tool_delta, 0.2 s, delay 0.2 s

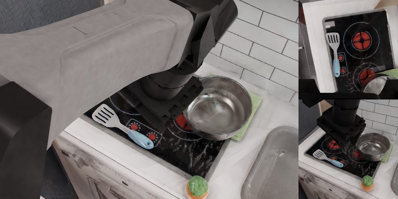R 31 521 288, -18 95 26, 67 -8 74, 40. Camera 610, 0 85 53, 100 0 0

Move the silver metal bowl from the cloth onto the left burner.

R479516486497499496499
